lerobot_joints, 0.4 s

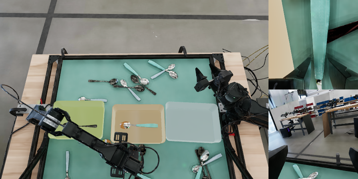R joints -27 7 1 6 38 16, 188 -319 196, 90 43 1, 42 -87 -26, 80. L joints -27 133 102 -62 -12 -21, -158 67 15, 22 -5 -97, -97 10 -22, 21. Camera -290 -16 1016, 42 2 -91, 0 -100 -2
{"right_j1.pos": -26.6, "right_j2.pos": 6.7, "right_j3.pos": 1.2, "right_j4.pos": 5.7, "right_j5.pos": 38.3, "right_j6.pos": 15.5, "right_grip.pos": 100, "left_j1.pos": -26.6, "left_j2.pos": 133.0, "left_j3.pos": 101.6, "left_j4.pos": -62.2, "left_j5.pos": -12.2, "left_j6.pos": -21.3, "left_grip.pos": 26}

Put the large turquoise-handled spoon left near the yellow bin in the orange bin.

{"right_j1.pos": -26.6, "right_j2.pos": 6.7, "right_j3.pos": 1.2, "right_j4.pos": 5.7, "right_j5.pos": 38.3, "right_j6.pos": 15.5, "right_grip.pos": 100, "left_j1.pos": -26.5, "left_j2.pos": 133.3, "left_j3.pos": 101.3, "left_j4.pos": -61.9, "left_j5.pos": -12.1, "left_j6.pos": -21.2, "left_grip.pos": 0}
